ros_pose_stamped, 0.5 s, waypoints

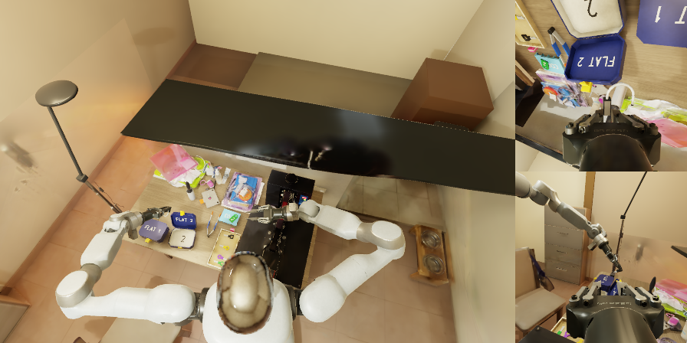R 403 4 339, 5 98 -21, 99 -2 13, 29. L 526 448 186, 61 -53 -59, 42 85 -33, 14. Camera -101 -20 1455, 56 -2 -83, -2 -100 1
right_pose: {position: {x: 0.4028, y: 0.0038, z: 0.3394}, orientation: {x: -0.527, y: -0.571, z: -0.483, w: 0.404}}
right_gripper: {position: 0.0288}
left_pose: {position: {x: 0.5256, y: 0.4477, z: 0.1858}, orientation: {x: 0.131, y: 0.883, z: -0.244, w: 0.379}}
left_gripper: {position: 0.0141}

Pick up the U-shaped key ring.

right_pose: {position: {x: 0.3976, y: 0.0083, z: 0.3373}, orientation: {x: -0.544, y: -0.554, z: -0.459, w: 0.432}}
right_gripper: {position: 0.0294}
left_pose: {position: {x: 0.4741, y: 0.2851, z: 0.2598}, orientation: {x: 0.288, y: 0.726, z: -0.399, w: 0.480}}
left_gripper: {position: 0.0000}
